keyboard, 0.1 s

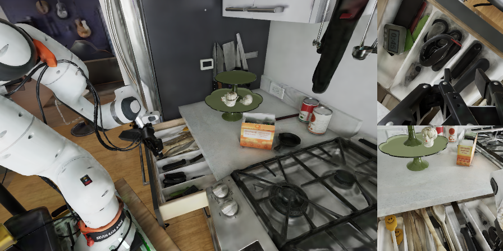R -203 590 647, 26 95 -17, -73 31 61, 38. Camera 592, -6 56 83, 100 10 0

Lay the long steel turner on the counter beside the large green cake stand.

> d8 f1 w2 i1 e2 j1
